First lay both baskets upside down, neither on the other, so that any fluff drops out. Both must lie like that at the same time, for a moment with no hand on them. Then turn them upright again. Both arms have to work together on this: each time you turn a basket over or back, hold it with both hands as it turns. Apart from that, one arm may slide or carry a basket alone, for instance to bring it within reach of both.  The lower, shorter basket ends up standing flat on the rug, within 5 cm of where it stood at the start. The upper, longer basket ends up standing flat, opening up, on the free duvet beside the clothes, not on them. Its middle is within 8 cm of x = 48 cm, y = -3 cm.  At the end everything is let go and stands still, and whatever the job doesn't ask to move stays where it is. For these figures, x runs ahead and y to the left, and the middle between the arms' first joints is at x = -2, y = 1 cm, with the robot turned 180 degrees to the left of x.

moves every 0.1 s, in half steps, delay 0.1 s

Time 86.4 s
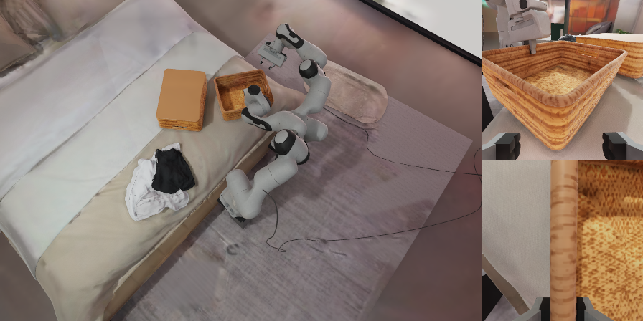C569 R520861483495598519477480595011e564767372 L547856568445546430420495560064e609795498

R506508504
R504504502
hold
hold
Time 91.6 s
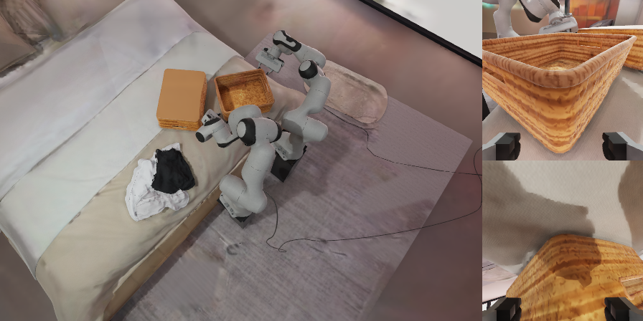C569 R478864467543553574427472562065e526750386 L544867563446546429420497560064e610797498

R510548534e496536530 L480532462
R512526534 L486514466
R510512534 L488504470
R510508532 L488496472
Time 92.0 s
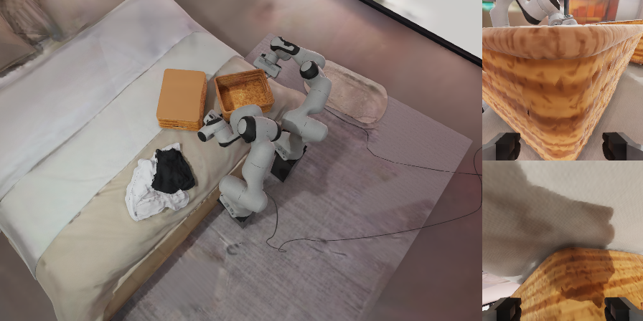C569 R480870471544553572428472564065e527756390 L540874558445544429420498560064e612798498

R510510530 L486490472504496496500
R512512530496494500500 L484488472504496496500
R518512532496496498500 L482488468502496496500
R524512536 L478488464
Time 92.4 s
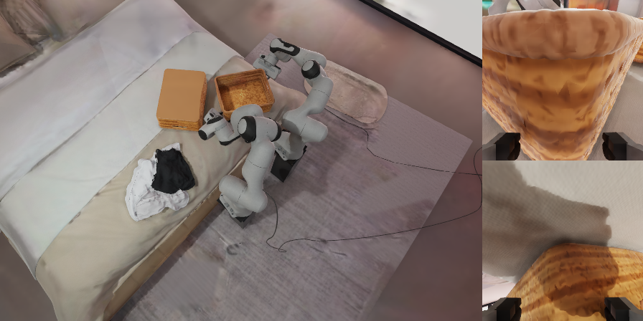C569 R480870474543553573428471563065e527757391 L539874556445545430420497560064e614796497

R526512534 L474488464500494498500
R530512536 L470488462500494498500
R534512538 L464488460498494498500
R540512542 L460488456498492500500
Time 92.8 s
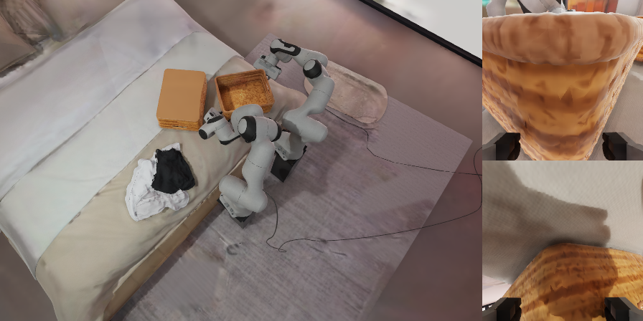C569 R480870475542554573428471563065e527757391 L540874555445547431421497561064e616794496

R542512542 L458488456498492500500
R546512544498502496495 L456488454496492500495
R550512546498502496495 L452488452496492500495
R552512544498504496495 L450488452496492500495
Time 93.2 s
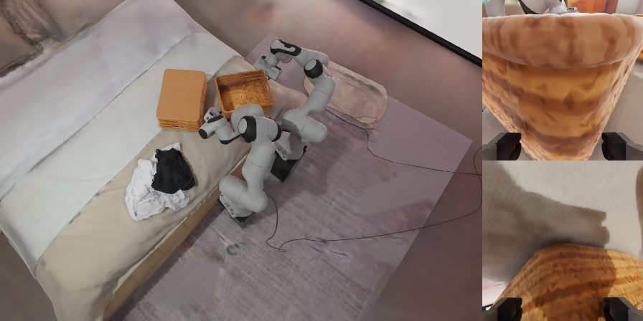C569 R479870476540554574427471561060e527757391 L540874554445548431421497561061e617793496

R558514540498504496495 L450488454494492502495
R558512540498504494495 L450488454494492502495
R560514538498506494495 L448488456494492502495
R562514536498506494495 L448488456494490502508
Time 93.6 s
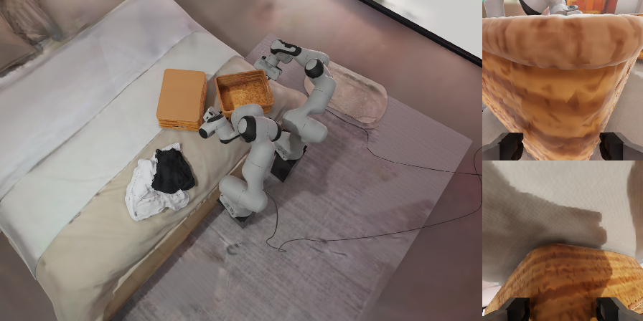C569 R478870477539554575426470560052e527758391 L541874554445548432421497562060e617792495

R562514536498506494495 L448488456494490502500
R562514536498506494495 L448488456494490502500
R562514536498506494508 L448488456494490502500
R562496536498506494500 L448470456492490502500
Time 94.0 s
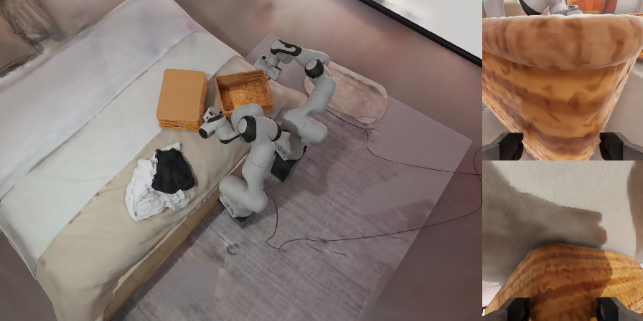C569 R478870477539554575426470560052e527758391 L541874554445549432421497562060e617792495

R562480536498506494500 L448452454492490502500
R562442536494506490500 L448416454490490498500
R564406538492506484500 L448380452486490494500
R568370538488508474500 L450352450478490484500
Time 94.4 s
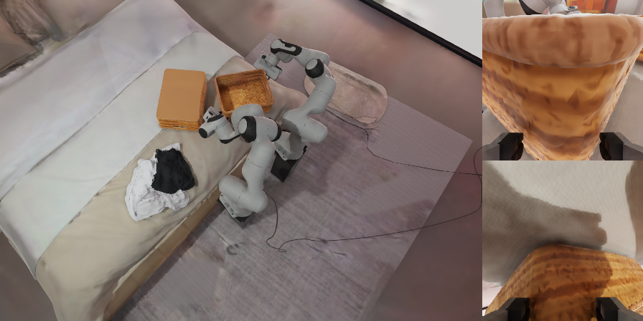C569 R477869477539556573426472561051e527756391 L540871554445549432421497562060e618790495

R570382540494506476500 L450376448478490486500
R572370538492506472500 L450372444474490482500
R574374534488506464500e464422436 L450382440466492478500
R576372532484504456500e460426436 L452384438460492472500
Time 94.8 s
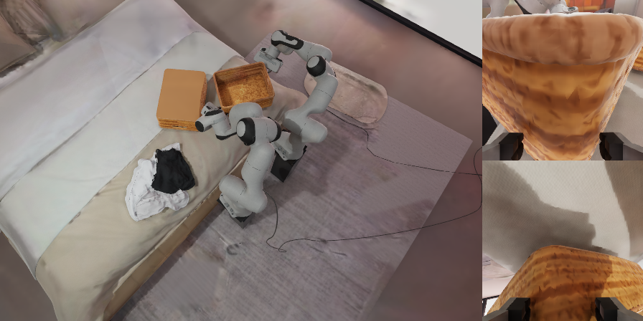C569 R477856478544557569424482563051e525749385 L541855554449551431422507562059e617781493

R576372534486502450500 L450388442456492470500
R574370536488500446500 L446392448452492468500
R572372536490500444500 L444398452450492468500
R572376536490502442508 L444406456450492468500
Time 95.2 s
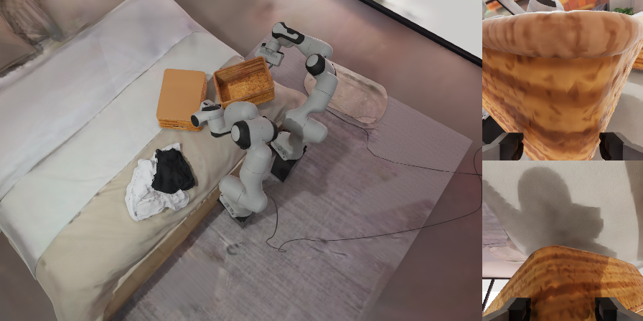C569 R478845476552556564421503561050e519742380 L542841552454547424426527561059e614776492

R572380536490500442500 L446414458450492468500
R572384538490500442500 L450420460450494466500
R570388540490498444500 L450424462450496468500
R570392542492498444500 L452428464450496468500
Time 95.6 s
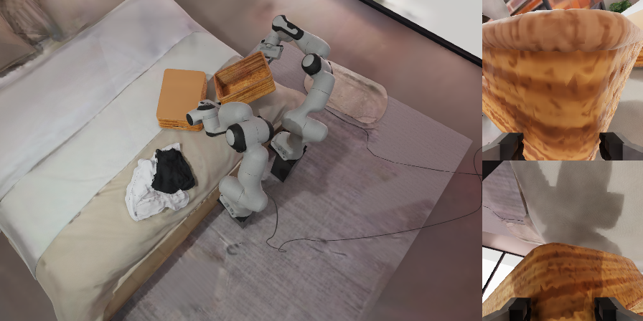C569 R479835475562547563422526557049e514738376 L542830552459538417434549556059e610776494

R570398542492496446500 L452434466450498468500
R570404540492496446500 L454440468450498468500
R568410540492494448500 L454446470450500468500
R568414540492492446500 L454452472450500468500
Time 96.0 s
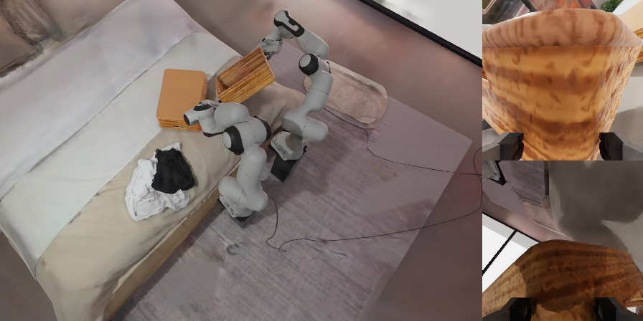C569 R480827475568537564427547550049e511736374 L543822551458528414445568549059e607777495

R568420540492488446500 L456460472450500470500
R570426538492488446508 L456464472450500470500
R572432536492486448500 L456470470452500470500
R572436534492486448500 L456472470452502470500
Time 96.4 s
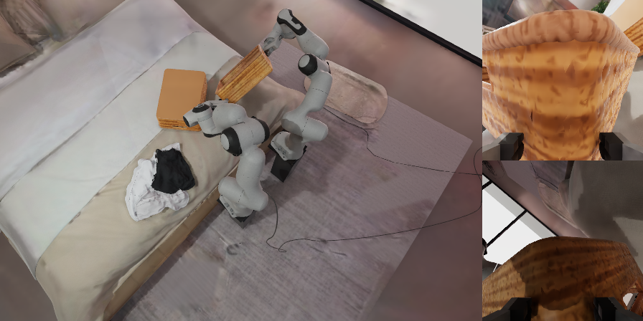C569 R480822476569526568436566540048e510735372 L543817552453517413460583538059e607778495

R570442532490484450500 L458476470454502468500
R568446532490484452500 L460478468456502468500
R566450532488482454500 L460482464456502468500
R564452532488482454500 L460484462458504468500
